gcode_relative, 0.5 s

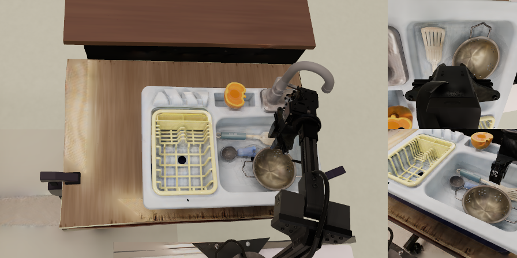R 278 -96 96, -17 3 -98, -98 4 18, 22. Camera 10 248 917, 34 -19 -92, -11 -98 16

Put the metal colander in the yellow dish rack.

G91 G1 X-2.6 Y-0.6 Z-11.8 A0.0 B-0.5 C-0.8 S23.9
